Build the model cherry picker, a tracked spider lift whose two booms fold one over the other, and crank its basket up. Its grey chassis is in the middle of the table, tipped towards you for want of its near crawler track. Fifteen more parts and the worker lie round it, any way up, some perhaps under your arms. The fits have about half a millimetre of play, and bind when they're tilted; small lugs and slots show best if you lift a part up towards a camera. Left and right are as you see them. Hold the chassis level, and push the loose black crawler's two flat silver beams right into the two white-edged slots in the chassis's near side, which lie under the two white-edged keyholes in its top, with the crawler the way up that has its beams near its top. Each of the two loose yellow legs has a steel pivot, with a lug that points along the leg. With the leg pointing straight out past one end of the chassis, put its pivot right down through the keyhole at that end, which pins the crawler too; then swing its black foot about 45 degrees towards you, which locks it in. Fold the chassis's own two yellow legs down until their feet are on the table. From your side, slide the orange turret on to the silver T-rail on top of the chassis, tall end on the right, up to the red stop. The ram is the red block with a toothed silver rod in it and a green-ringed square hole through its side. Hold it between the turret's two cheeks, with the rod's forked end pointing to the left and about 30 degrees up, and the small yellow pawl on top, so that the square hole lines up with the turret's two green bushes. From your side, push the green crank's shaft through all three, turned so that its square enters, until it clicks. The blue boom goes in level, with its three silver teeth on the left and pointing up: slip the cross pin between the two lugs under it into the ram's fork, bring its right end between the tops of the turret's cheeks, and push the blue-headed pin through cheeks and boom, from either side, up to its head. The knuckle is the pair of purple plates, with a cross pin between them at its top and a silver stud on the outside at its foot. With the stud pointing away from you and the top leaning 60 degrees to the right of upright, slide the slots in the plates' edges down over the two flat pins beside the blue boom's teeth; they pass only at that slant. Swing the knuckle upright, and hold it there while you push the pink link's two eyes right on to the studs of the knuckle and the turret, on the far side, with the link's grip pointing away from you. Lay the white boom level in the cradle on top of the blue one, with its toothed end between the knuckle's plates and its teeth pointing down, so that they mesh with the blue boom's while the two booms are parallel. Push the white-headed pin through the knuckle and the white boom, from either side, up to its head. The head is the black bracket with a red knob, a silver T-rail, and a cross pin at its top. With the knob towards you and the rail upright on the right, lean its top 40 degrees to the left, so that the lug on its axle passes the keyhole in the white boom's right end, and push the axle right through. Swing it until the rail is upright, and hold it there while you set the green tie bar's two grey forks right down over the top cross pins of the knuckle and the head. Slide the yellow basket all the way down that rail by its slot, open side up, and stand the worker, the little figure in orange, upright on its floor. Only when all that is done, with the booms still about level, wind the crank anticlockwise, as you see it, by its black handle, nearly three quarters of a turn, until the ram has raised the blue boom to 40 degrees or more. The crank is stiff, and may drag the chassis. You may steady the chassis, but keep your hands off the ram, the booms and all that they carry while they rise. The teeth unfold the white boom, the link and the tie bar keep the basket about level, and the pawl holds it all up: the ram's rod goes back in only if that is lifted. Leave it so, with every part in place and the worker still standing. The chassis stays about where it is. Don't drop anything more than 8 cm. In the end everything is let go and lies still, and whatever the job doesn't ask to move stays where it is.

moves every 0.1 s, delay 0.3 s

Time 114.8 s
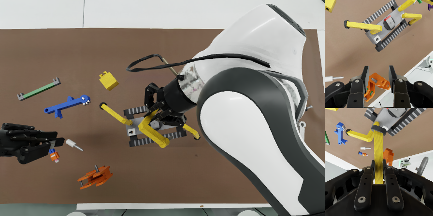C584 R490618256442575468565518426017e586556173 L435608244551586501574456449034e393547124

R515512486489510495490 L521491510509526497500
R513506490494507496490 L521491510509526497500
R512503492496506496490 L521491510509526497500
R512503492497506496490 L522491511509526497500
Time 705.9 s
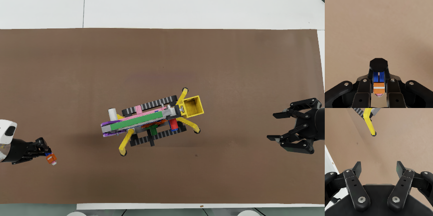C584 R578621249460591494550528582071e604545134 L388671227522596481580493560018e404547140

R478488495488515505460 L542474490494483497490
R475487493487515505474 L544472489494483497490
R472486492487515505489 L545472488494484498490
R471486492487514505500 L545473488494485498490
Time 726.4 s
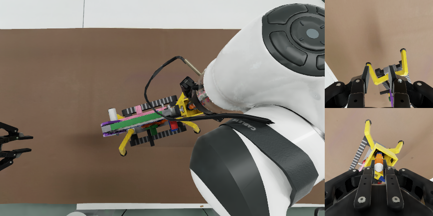C584 R523619267494600500571505430018e588551163 L403624240532595503513492599033e410549121

R499502498
R499502499
R499502499
R499502499
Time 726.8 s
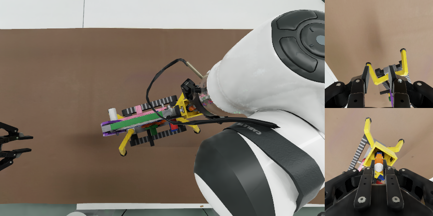C584 R523619266492600500571506430018e588551162 L403624240532595503513492599033e410549121

R499501500 L502497500504507501500
R500500500500500500490 L504493499509514502500
R500500500500500500514 L506493499513521503500
R500500500500500500512 L507494499515524504500
R501490500500500500512 L508497498516525504500
R502480501501500500506 L508499497516525504500
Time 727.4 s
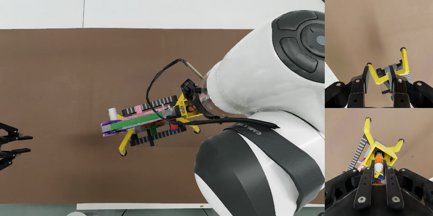C584 R523619266492600500571506430018e588551162 L404622240532595505522488597033e410549120

R503462502 L507500497516525504500
R504448503 L507500497516525505500
R504454504 L505500497513518503500
R505452501503503505500 L506500497512518504500
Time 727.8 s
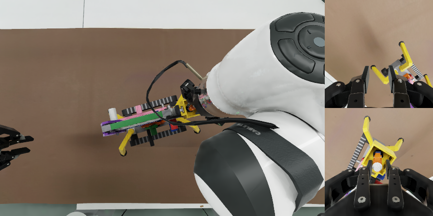C584 R523618265492600499571505430030e588551162 L406621239529595511545476586033e411550115

R506453497503506510500 L507500497513519504500
R508461497503506510500 L506501498511517503500
R511473485504508513470 L507501497512518504500
R511488474505510516470 L508500497513521505500
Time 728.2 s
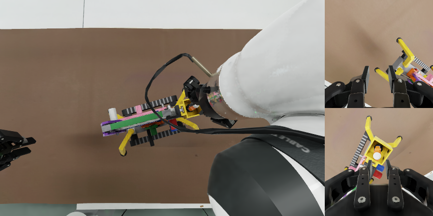C584 R523606263488599500570509429030e590550159 L407620239527595517560469574033e411552110

R510509469505510517471 L508500497513521506500
R512524467505509515486 L508500496512520506500
R512533467505509513500 L508500496511519506500
R511525477504506508500 L505500496508514504500
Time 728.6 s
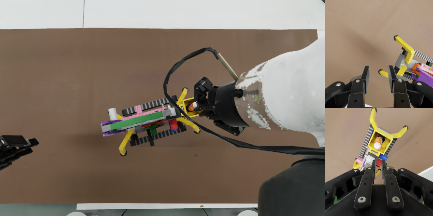C584 R523601259471596503561521424000e593547149 L410620238526594522574466558033e411553105

R508526482504505507500 L504501497508513505500
R503526486504504507500 L504501497509514505500
R500531488504504508500 L505501498510516506500
R500523491503503506500 L504501497508514505500
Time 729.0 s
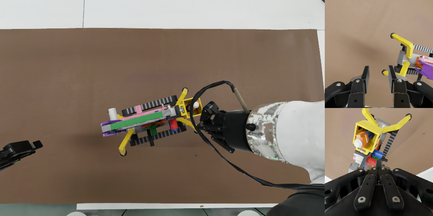C584 R525612250461592507553529420000e597545136 L412619237525593526582465545033e410555101

R498524491503502505500 L504501496508514505500
R495524493503502506500 L505500497509515506500
R493529493504502507500 L506500497510516507500
R494521495504501505500 L505500497508513506500
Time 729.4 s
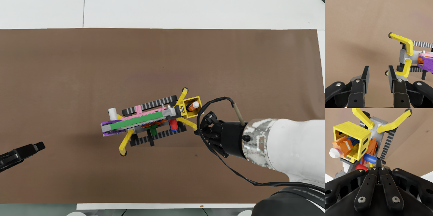C584 R525624247455589509547532418000e598545132 L414619237524592530588467533033e409556098

R494523496503501504500 L505500496508513506500
R492524498503501505500 L506500496508515506500
R489529499503501506500 L507501497509516507500
R490522502503500504500 L506501497507513506500
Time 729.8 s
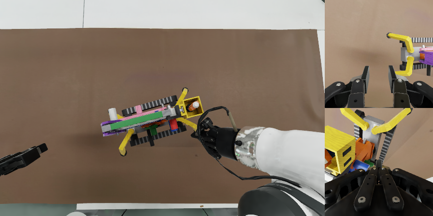C584 R525636244451586512543535417000e598545131 L416619236522592533593470520033e408558095

R488526505502499503500 L506501497508514506506
R485529508502499503500 L507500497508515507506
R483536510502499504500 L508500497509517508505
R484527510502499503500 L507500497508513506500
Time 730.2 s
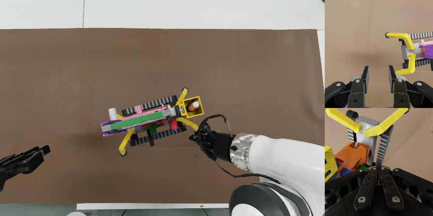C584 R525645242448584514539538416000e598545133 L418619236521591536596474507033e406559092

R482530511 L509500496509515508500
R479530513 L510500495511518510500
R480521512502497501500 L509500496509516509500
R476522513501497500500 L511501495510517510500
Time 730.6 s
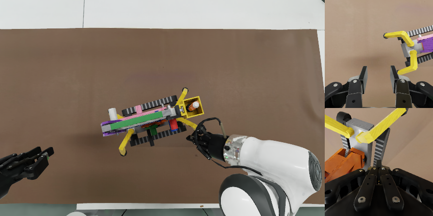C584 R524657241446583515537539416000e596545138 L420619235520590540598480494039e405561090

R472520515502497501500 L513501495511519512500
R465521518502498502500 L516501494512522514500
R461523520502498502500 L517501493512523515500
R465516520502497501500 L518500493513524516500
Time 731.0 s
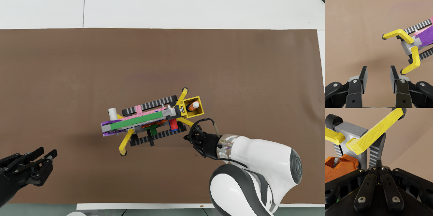C584 R522666241446583515537539416000e593546145 L422618235518588544597491478039e402563087

R470508519502497501500 L518500493513524516500
R475499518502498502500 L518500493513524517500
R478493516502498502500 L518501492512523517500
R479491515502498502500 L519501493512523518500
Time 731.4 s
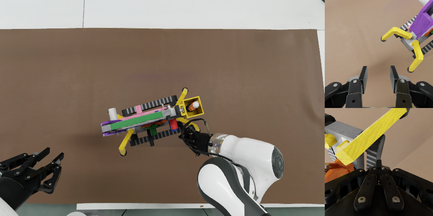C584 R518673242447583514538539416000e590547151 L427619233515585550590508458039e399565083

R480491514502498502500 L519500493512523518500
R482493512502498502500 L519500493512523518500
R487497509 L520500493511523518500
R493500506 L520501492511523519500
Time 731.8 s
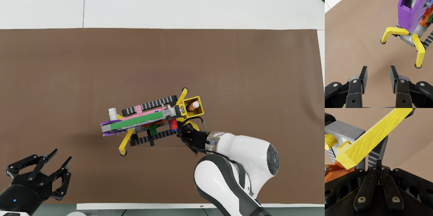C584 R516672244446583515537540416000e589548153 L432619232512582556577528442039e396568080

R498501503 L520501492511523519500
L521501493511522520500
R502499500 L521501493510522520500
R502498499 L521501492510521520500
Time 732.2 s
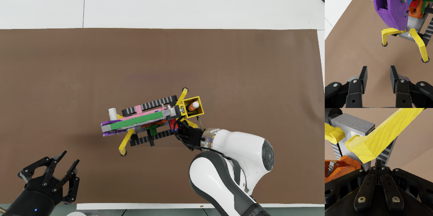C584 R512672246445582515538541417000e588549155 L438620230509578561557546432039e394569079

R502497499 L521501492510521521500
R502497499 L520501493509520520500
R502498499 L518500493508519518500
R502498499 L515499494507516515500
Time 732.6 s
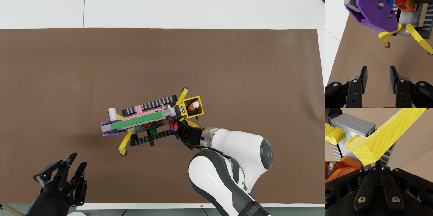C584 R512672246445582515538541417000e587549156 L443621228506574567534561429039e393570078

R502498499 L511499495505512510500
R502498498 L511499495505511509500
R502498498 L511499495505511510500
R502498498 L513499495505512511500
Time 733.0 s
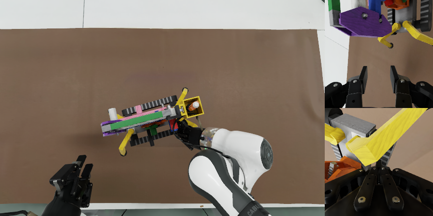C584 R512672247445582515538541417000e587549156 L447621227503571570514569429039e393571077

R502498498 L513499494505512511500
R502498498 L511499495504510508500
R502498498 L508499496503508505500
R502499498 L506498497503506503500
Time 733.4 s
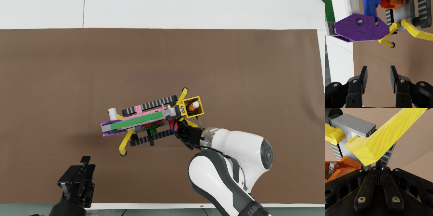C584 R512672247445582515538541417000e587549156 L449622227502569572502572431039e393571077

R502500498 L505498497502506502500
R502500498 L505498497502505502500
L505498497502505502500
L504498497501504501500
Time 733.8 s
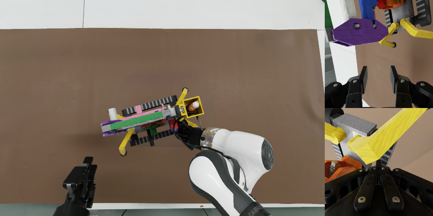C584 R512671246445582515538541417000e588549155 L450622227501568573498573432039e393571077

L502498497
L500498499
hold
hold
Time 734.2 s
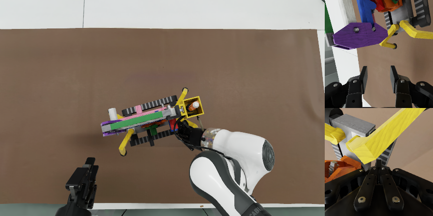C584 R513671246445582515538541417000e588549155 L451622226503567574494574433039e392571077

hold
hold
hold
L506502499502504507500
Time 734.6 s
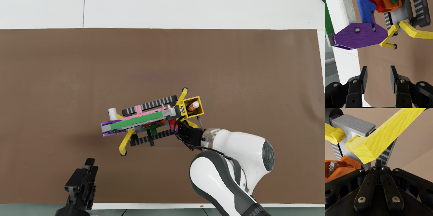C584 R513671246445582515538541417000e588549155 L451621226504567574494574433039e391572076

L512503497504509513500
L518505496506512518500
L521507495506514521500
L521508496506514522500
L521508497506514523500
